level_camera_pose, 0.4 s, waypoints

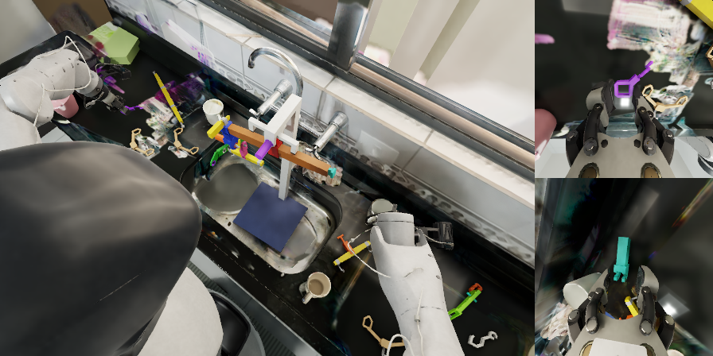R 400 871 232, 47 86 19, -5 24 -97, 47. L -529 871 724, 20 96 20, 83 -6 -56, 29. Camera 931, 0 89 45, 100 0 0
R600718308547586519495524403047 L368718431520596520583494444029

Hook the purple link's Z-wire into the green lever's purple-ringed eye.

R600718308547586519495524403048 L379712425525596512578487438000
